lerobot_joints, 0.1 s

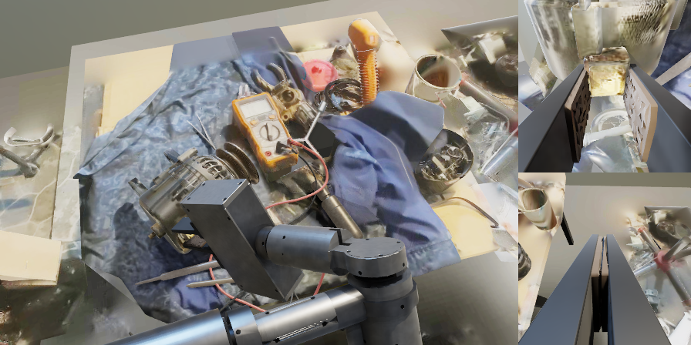R joints 61 -105 -68 -133 30 55 -10, 368 -455 247, 77 -3 -64, -2 -100 2, 0. L joints 49 102 -24 -83 0 118 -24, 412 231 116, 48 57 -67, -61 -32 -72, 20. Camera 196 187 647, 47 -13 -87, -26 -97 0
{"right_j1.pos": 60.7, "right_j2.pos": -104.6, "right_j3.pos": -67.5, "right_j4.pos": -132.8, "right_j5.pos": 30.1, "right_j6.pos": 55.0, "right_j7.pos": -10.0, "right_grip.pos": 0, "left_j1.pos": 49.4, "left_j2.pos": 102.1, "left_j3.pos": -24.2, "left_j4.pos": -82.8, "left_j5.pos": 0.2, "left_j6.pos": 118.1, "left_j7.pos": -23.7, "left_grip.pos": 26}

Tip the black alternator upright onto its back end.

{"right_j1.pos": 60.7, "right_j2.pos": -104.6, "right_j3.pos": -67.5, "right_j4.pos": -132.8, "right_j5.pos": 30.1, "right_j6.pos": 55.0, "right_j7.pos": -10.0, "right_grip.pos": 0, "left_j1.pos": 49.6, "left_j2.pos": 100.5, "left_j3.pos": -22.5, "left_j4.pos": -84.9, "left_j5.pos": 0.0, "left_j6.pos": 117.6, "left_j7.pos": -20.7, "left_grip.pos": 0}
